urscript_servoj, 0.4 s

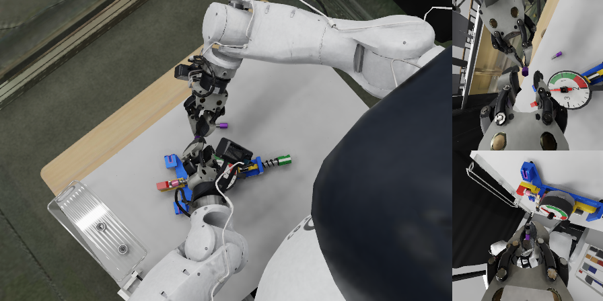R joints -28 -73 15 -45 37 37 70, 398 0 167, -34 70 -63, -55 -69 -47, 9. L joints 46 -54 8 -107 93 35 -40, 359 18 184, 77 -43 -48, -64 -41 -65, 27. Camera 189 84 1082, 14 -12 -98, -63 -78 0
servoj([-0.4885, -1.2820, 0.2554, -0.7866, 0.6462, 0.6526, 1.2158]) # right
rq_move(236) # right
servoj([0.7976, -0.9418, 0.1412, -1.8695, 1.6221, 0.6022, -0.7002]) # left
rq_move(198) # left

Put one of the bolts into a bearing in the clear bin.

rq_move(255) # right
servoj([0.7925, -0.9710, 0.1295, -1.8219, 1.6017, 0.5931, -0.6794]) # left
rq_move(196) # left
